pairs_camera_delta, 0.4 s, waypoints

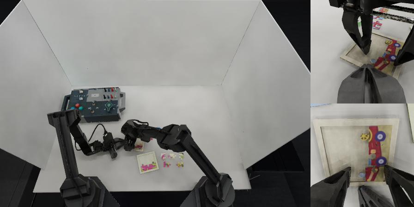R -139 236 1048, 0 57 82, -12 81 -57, 47. L -178 229 1056, 84 -10 53, 41 76 -50, 0. Camera 1018, 2 -56 -83

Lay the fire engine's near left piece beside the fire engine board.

R: position x=-8 y=+4 z=+1 rotation rx=+0.3 ry=-1.0 rz=+0.2 grip=+1 | L: position x=-1 y=+11 z=+6 rotation rx=-1.7 ry=-1.2 rz=+0.8
